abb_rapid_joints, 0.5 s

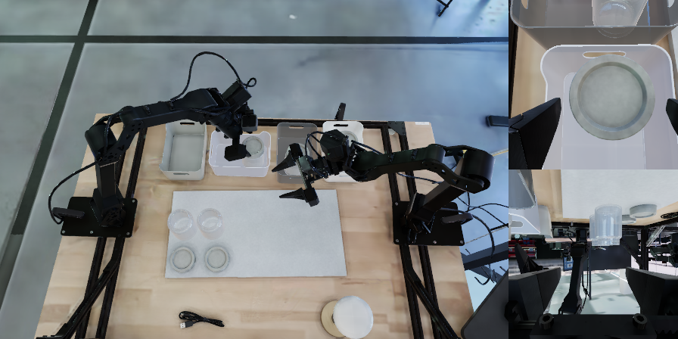R joints -23 90 38 30 -37 -14, 73 -44 153, -25 92 -31, -97 -26 1, 79. L joints 35 110 88 -41 17 31, 218 47 125, -1 -50 -86, -100 2 -1, 79. Camera -301 17 1019, 43 1 -90, 3 -100 0
T_ROB_R: MoveAbsJ [-22.8,90.1,38.0,29.6,-37.1,-13.7], vmax, fine, tool0;
T_ROB_R: g_MoveTo 79.1;
T_ROB_L: MoveAbsJ [35.1,110.0,87.7,-41.2,17.4,31.5], vmax, fine, tool0;
T_ROB_L: g_MoveTo 79.0;

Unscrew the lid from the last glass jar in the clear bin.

T_ROB_R: g_MoveTo 79.8;
T_ROB_L: MoveAbsJ [33.9,113.3,87.0,-37.0,16.8,30.5], vmax, fine, tool0;
T_ROB_L: g_MoveTo 59.1;
